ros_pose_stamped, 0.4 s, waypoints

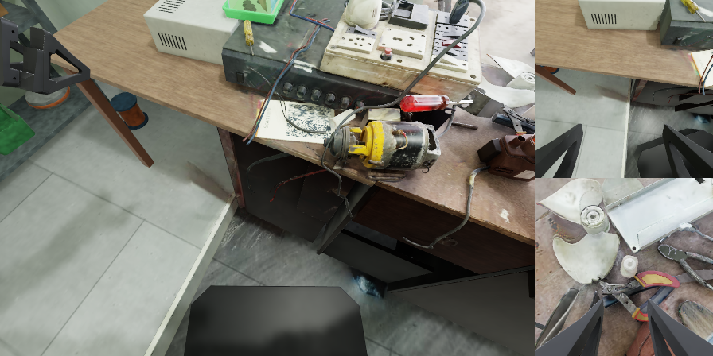R 576 -510 116, 31 -43 -84, -81 -58 -1, 43. L 511 320 201, 64 -20 -74, -30 -95 0, 79. Base. Camera 217 26 410, 49 1 -87, 1 -100 0
right_pose: {position: {x: 0.5762, y: -0.5097, z: 0.1159}, orientation: {x: 0.853, y: -0.441, z: 0.249, w: 0.125}}
right_gripper: {position: 0.0427}
left_pose: {position: {x: 0.5114, y: 0.3201, z: 0.2014}, orientation: {x: 0.922, y: -0.141, z: 0.357, w: 0.056}}
left_gripper: {position: 0.0793}
base: {forward: 0.0000, left: 0.0000, turn_left: 0.000}

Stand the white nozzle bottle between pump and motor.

right_pose: {position: {x: 0.5832, y: -0.5200, z: 0.1095}, orientation: {x: 0.846, y: -0.453, z: 0.248, w: 0.128}}
right_gripper: {position: 0.0443}
left_pose: {position: {x: 0.5114, y: 0.3199, z: 0.2014}, orientation: {x: 0.922, y: -0.141, z: 0.357, w: 0.056}}
left_gripper: {position: 0.0796}
